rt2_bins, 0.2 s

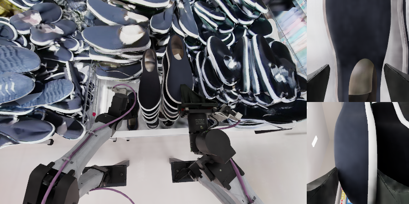R 292 -124 382, 100 -4 3, 3 -1 -100, 43. L 317 100 62, 56 -16 -81, 2 -98 21, 71. Camera 109 -5 764, 35 -4 -94, -5 -100 3

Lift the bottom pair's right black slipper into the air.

0 128 129 127 128 129 128 175 128 126 118 128 130 127 44
